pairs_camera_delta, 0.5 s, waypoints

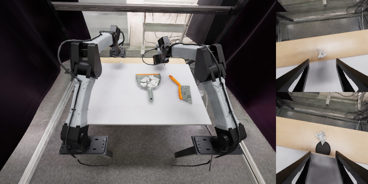R 161 -242 831, -11 -2 99, 98 -18 11, 62. L -141 -275 806, 7 10 99, 99 11 -8, 68. Camera 553, 1 -58 -81

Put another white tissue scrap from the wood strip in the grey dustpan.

R: position x=-9 y=-26 z=-6 rotation rx=+5.0 ry=-2.5 rz=-0.2 grip=-1 | L: position x=+0 y=+0 z=+3 rotation rx=+0.4 ry=-0.5 rz=+0.2 grip=+1
